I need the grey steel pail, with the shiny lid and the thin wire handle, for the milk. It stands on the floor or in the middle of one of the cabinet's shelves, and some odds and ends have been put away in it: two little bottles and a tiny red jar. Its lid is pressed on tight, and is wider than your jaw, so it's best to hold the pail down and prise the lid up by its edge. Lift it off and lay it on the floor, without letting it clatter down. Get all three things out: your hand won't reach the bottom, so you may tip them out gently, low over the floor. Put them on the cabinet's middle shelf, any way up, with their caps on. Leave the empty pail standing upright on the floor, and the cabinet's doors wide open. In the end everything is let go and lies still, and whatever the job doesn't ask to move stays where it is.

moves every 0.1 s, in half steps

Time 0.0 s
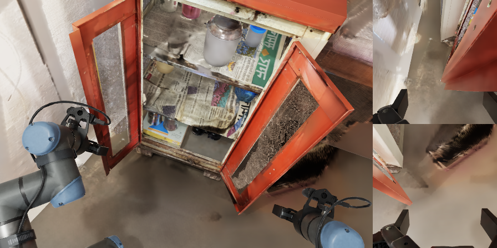C556 R609710312515588545596499471087 L447711362514589544595501469087

R492490500502500500500 L498502488
R484478501504500499500 L495502478
R460448502510498498500 L491504457
R441426502516498497500 L488506445
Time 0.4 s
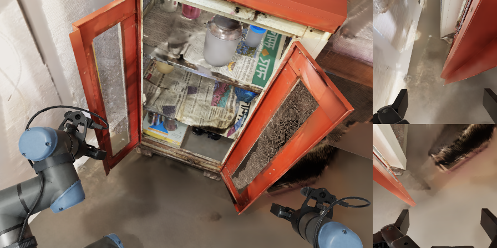C556 R606706312515587547596499471087 L446712358514589544595501469087

R419400503522496495500 L499508439496498501500
R413390504521498494500 L510510443492498502500
R409384505523496493500 L532512450484494503500
R411388502523498495500 L546514456479492506500
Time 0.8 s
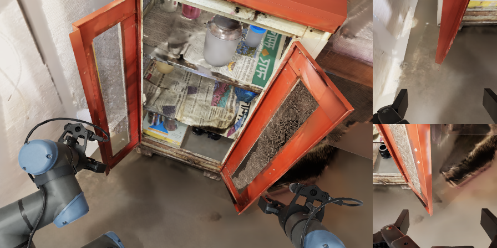C556 R589685313518578560596499473087 L448714347512591539596500471087

R411392506523496495500 L562514463475490507500
R413394512522496495500 L562514464475492507500
R410398529523496495500 L552510475480494504500
R408404540525496495500 L539508480484494503500
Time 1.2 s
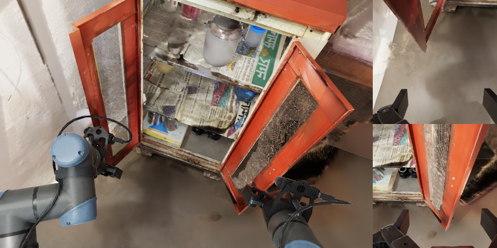C556 R573666316518568571597500475087 L459716341506596526597500476087

R407414563527494494500 L517504492492496502500
R407420575527494494500 L507500496
R409430593527494494500
R408434599527494494500
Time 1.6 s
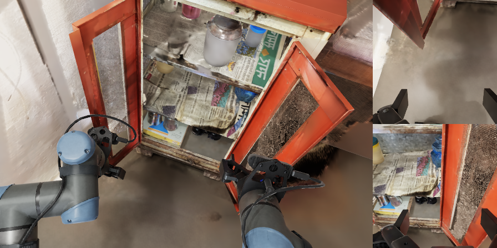C556 R556652330517554582598501479087 L460717340505597523597500477087

R412440606529492494500
R412442608529492494500
R425450612525494495500
R436458616523494493500
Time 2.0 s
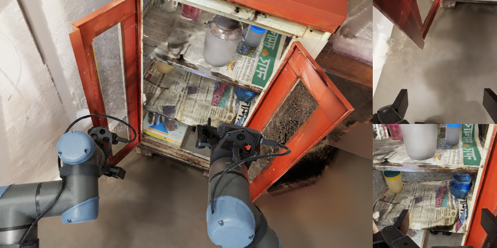C556 R541641350515538591599501484087 L460717340506597523597500477087

R456474622519496494500
R467482625518496496500
R486496630514500497500
R495502632512500498500
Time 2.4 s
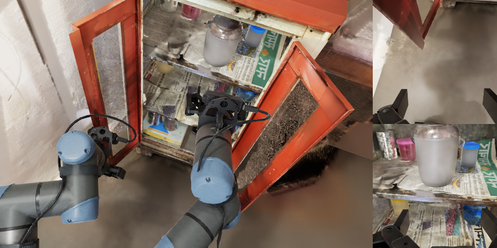C556 R536639373514528595599500485087 L460717340506597523597500477087

R504508626510500498500
R502508618508500500500
R504506585506500499500
R502504557
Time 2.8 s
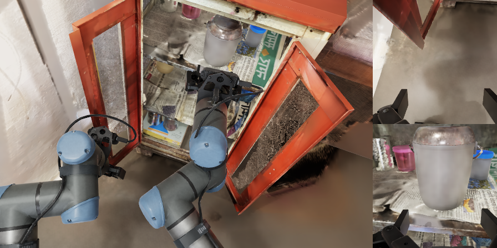C556 R536640392514523596599500485087 L460717340506597523597500477087

R501502522
R500500510
hold
hold
R503500516
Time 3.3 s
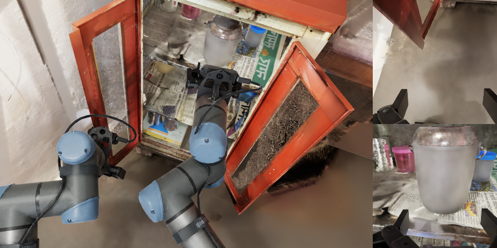C556 R536640394514523596599500485087 L460717340506597523597500477087

R509500531
R513498552
R515498562
R512498559
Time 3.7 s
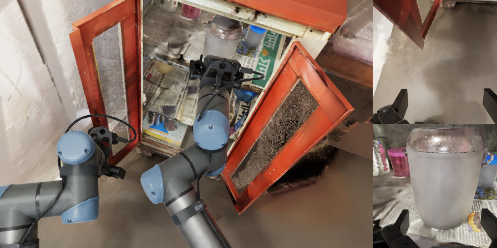C556 R538640403514523596599500485087 L460717340506597523597500477087

R508500547
R506500538
R505500534
R504500520502500500460
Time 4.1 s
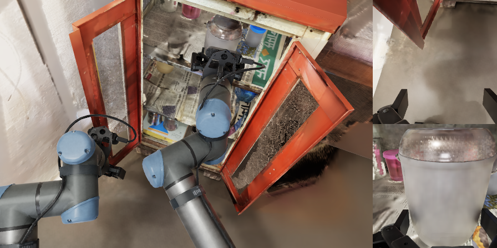C556 R539640410514523596599500485087 L460717340506597523597500477087

R500500508502500500460
R500502502500500500460
R500502502498500500460
R500502502500500500460
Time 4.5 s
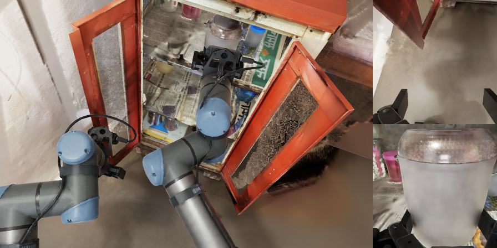C556 R540640410514523596599500485078 L460717340506597523597500477087

R498502500500500500460
hold
hold
hold
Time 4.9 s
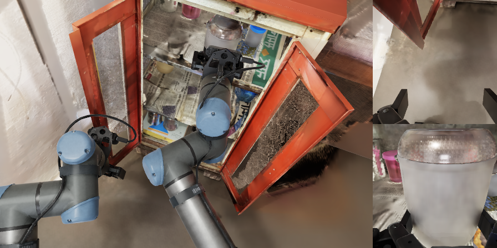C556 R540640410514522596599500485078 L460717340506597523597500477087

hold
R500492500
R500484500
R500476500
R500474500
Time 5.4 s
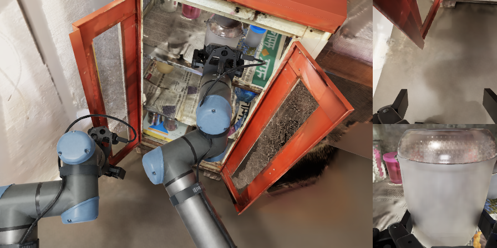C556 R539638411514523596599499485078 L460717340506597523597500477087

R500482500
R500490500
R502496498
R502494498
R502496498
R502496498
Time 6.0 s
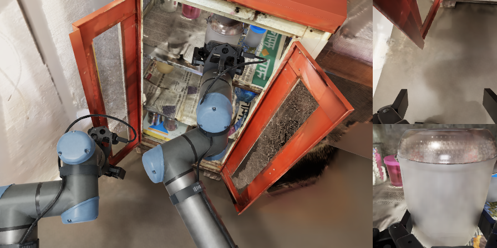C556 R539636411514523596599499485078 L460717340506597523597500477087

hold
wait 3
R494500489
R489498478
R472498445
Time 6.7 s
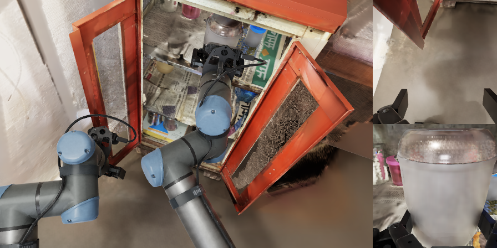C556 R538636409514523596599500485078 L460717340506597523597500477087

R461498420
R447498395
R446496387500498500490
R442496381
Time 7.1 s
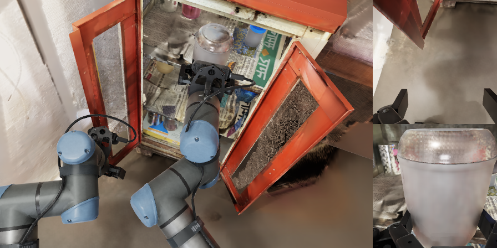C556 R529635389514523596599500486078 L460717340506597523597500477087

R442496381
R444504387
R447512393
R458542415
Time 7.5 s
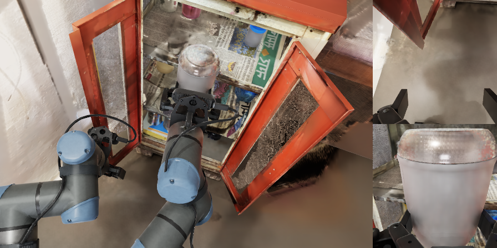C556 R519637369513523597599500486078 L460717340506597523597500477087

R468564433
R482606463
R489624478
R496644493
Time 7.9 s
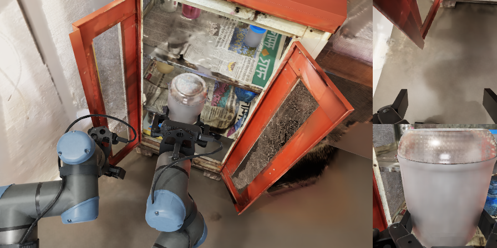C556 R516655362513523597599500486078 L460717340506597523597500477087

R496644493
R499648494
R499648494
R499648494
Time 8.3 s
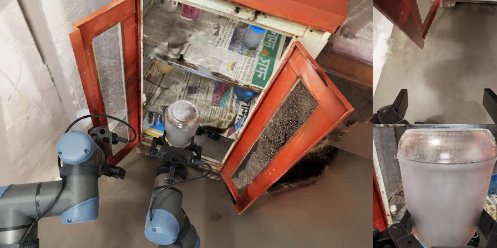C556 R516679361513522597599500486078 L460717340506597523597500477087

R497650495
R497648495
R497650495
R497650495 L513506501
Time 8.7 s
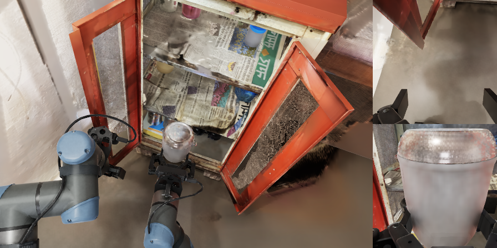C556 R515709360513522597599500486078 L460717340506597523597500477087

R497650495 L526510505496500501500
R497650495 L557522510492496502500
R497650495 L579528516488494502500
R499650494 L598534518488492502500
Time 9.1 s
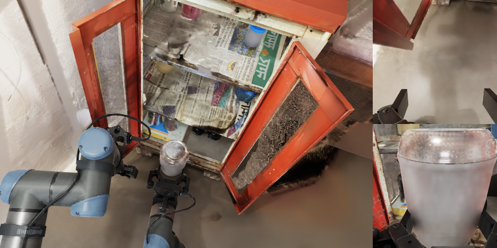C556 R515736359513522597599500486078 L471721342504598518598500479087

R499650494 L598534520486494503500
R499650494 L600536520486494503500
R497650495 L600534520486494503500
R499634494 L600536518488492502500
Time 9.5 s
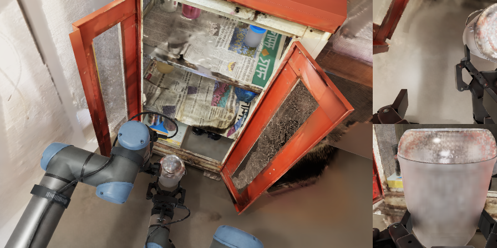C556 R515763358513522597599500486078 L489727345502599510599500483087

R499620494 L600536518488492502500
R499582496 L591544516490494502500
R500558498 L583548513492496502500
R500524500 L567558508
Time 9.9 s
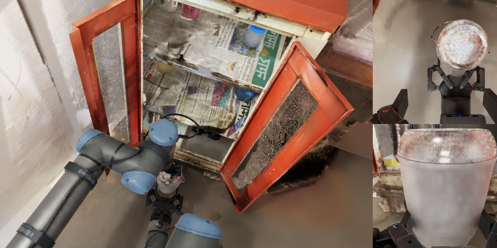C556 R515777357513523597599500486078 L505735348500600504599500487087

R500512500 L560562504
L543556499
L531542500
L512520499
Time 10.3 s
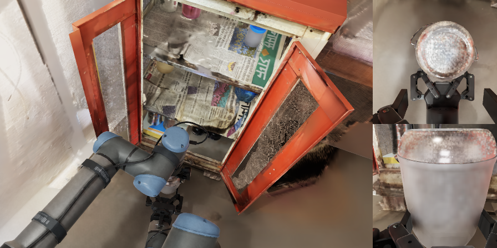C556 R515778357513523597599500486078 L513744348500600504599500487087

L504510501
hold
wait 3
L501514504
L504528507
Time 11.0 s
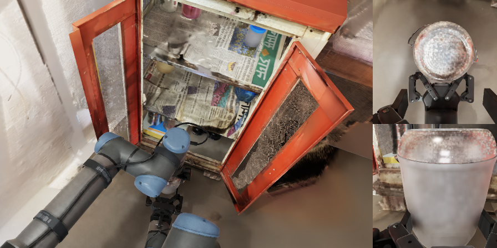C556 R515778357513523596599500486078 L514746349500600504599500487087

L504548511
L505558513
L502554510
L501544506
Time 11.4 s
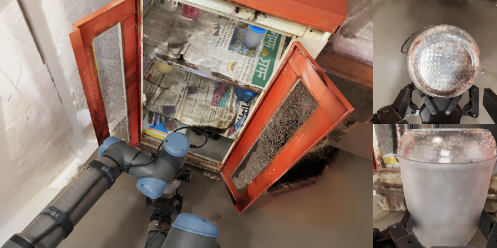C556 R515778357513523596599500486078 L514755351500600504599500487087

L500534502
L500530500
L500518500498500500460
L500508500498500500460
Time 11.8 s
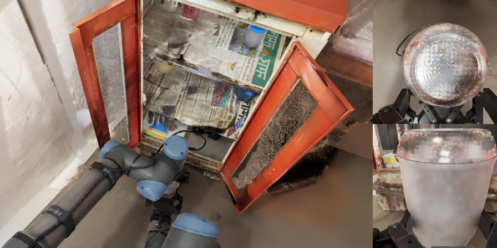C556 R515778357513523596599500486078 L514760351500600504599500487086

L500500500500500500460
L500500500500500500460
L500500500500500500460
hold
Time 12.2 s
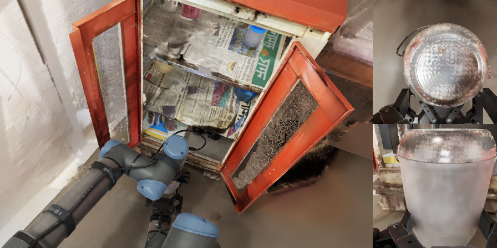C556 R515778357513523596599499486078 L514760351500600503599500487085

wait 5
L500494500
L500490500
L500482500
L500478500
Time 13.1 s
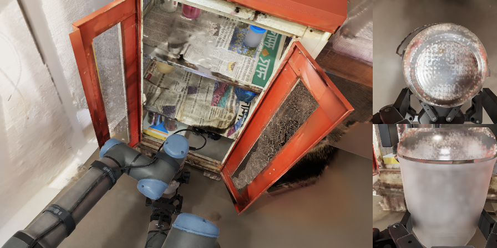C556 R514778357513522597599500486078 L514759351500600503599501487085

L500460502
L500448502
L500448502
L500458500
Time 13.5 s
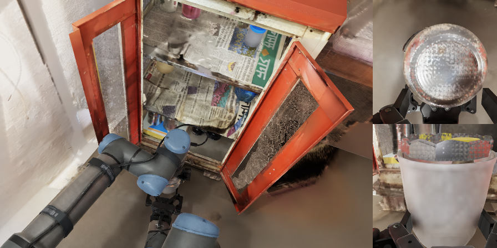C556 R514778357513522597599500486078 L514751351500600503599501487085

L500478500
L500488500
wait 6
L486500501
L474500501502504500490
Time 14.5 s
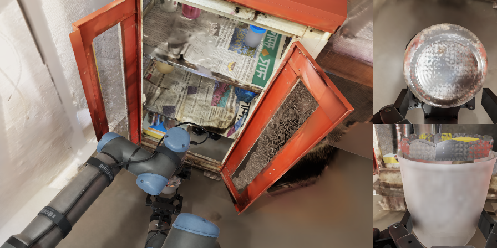C556 R515778357513523597599500486078 L513749351500600503599500487085

L435502501504508499490
L411504502504512499490
L382506502504514499490
L378506501504514499490
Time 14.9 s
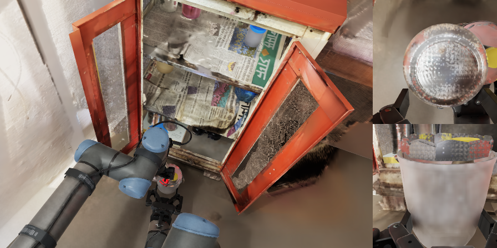C556 R515778357513523597599500486078 L497749351501600506598500480085

L379516499506514499490
L389526499506512499490
L417560493504510499490
L437584491502506500490
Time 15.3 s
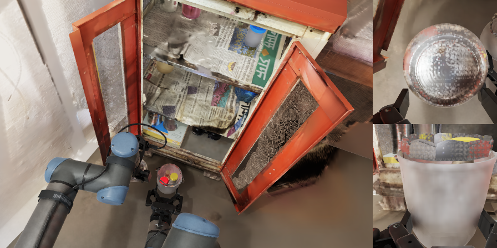C556 R515778357513523597599500486078 L478756351502600509596501473085

L464618483
L476630483
L485640479
L484640481
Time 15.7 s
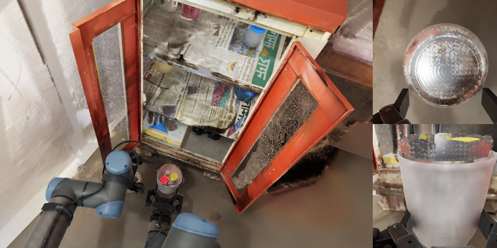C556 R515778357513523597599500486078 L474775348502599510596501472085

L483640479
L483642479
L486624481
L488606484
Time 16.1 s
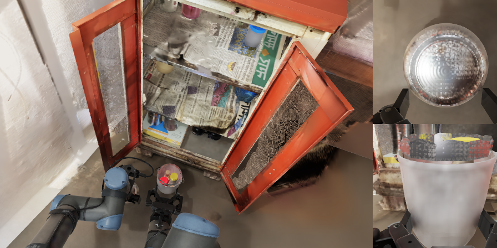C556 R515778357513523597599500486078 L471800345502599510596501472085

L494570491
L499548494
L502528498
L501526496
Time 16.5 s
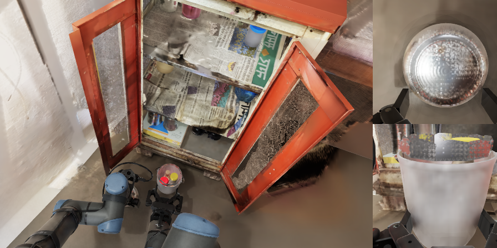C556 R515778357513523597599500486078 L470811344502599510596501472085

L501516496498500498514
L499508496
hold
hold
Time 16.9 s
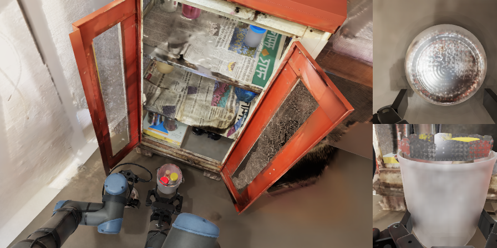C556 R515778357513523597599500486078 L470812344503600509596500472088

hold
hold
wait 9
R499502496498496492490 L498496492
R499502494497494486490 L497492484
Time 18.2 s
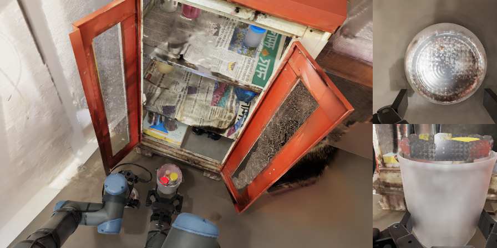C556 R515778357513523597599497487078 L470812343503600509596500472088

R497504486491488465490 L494466481
R496504480488484451490 L494444483
R494502471483476430490 L496412491502502500500
R493504467482474422490 L499398494
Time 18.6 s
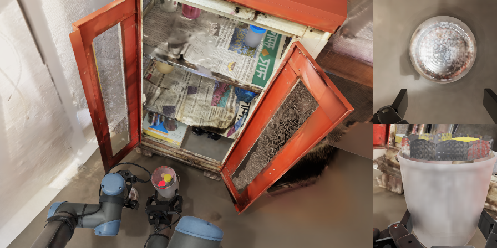C556 R514779354511526596595470497078 L469804340503600508596500472088

R493504465480470414490 L503378495508504498500
R493504465480470414490 L507368492512506498500
R493504465482468414490 L508360490513510495500
R493504465482468416490 L508358490511510496500
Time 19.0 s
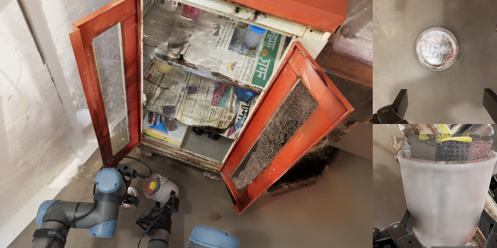C556 R513780347509533594564426519078 L470780339505599514595500468088

R495506464485466417490 L508360490511510496500
R493504465485466417490 L508360490514508497500
R493504465489464417490 L509376492511508496500
R493504465491464416490 L507390492509508496500
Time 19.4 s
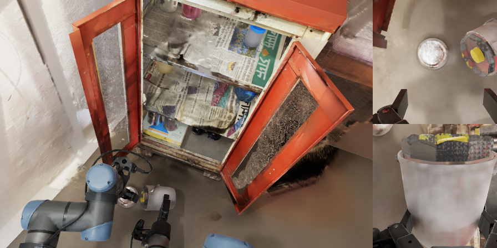C556 R512782340508537592505407537078 L472753337509597521593500462088

R495504464492462416490 L505426495505506497500
R495504464494462415490 L502448498506504499500
R491500469495464419490 L502478500
R488500472496466423490 L500490500
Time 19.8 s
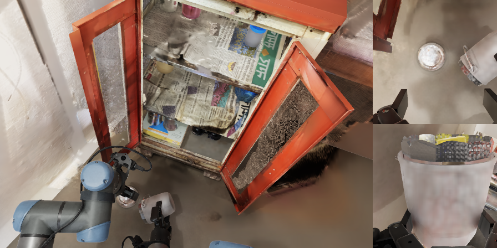C556 R511783334506538592449421535078 L472745336510597523592500460088

R480490482497474437490
R475486489497478447490
R469482496497482456490
R469482496497480456490
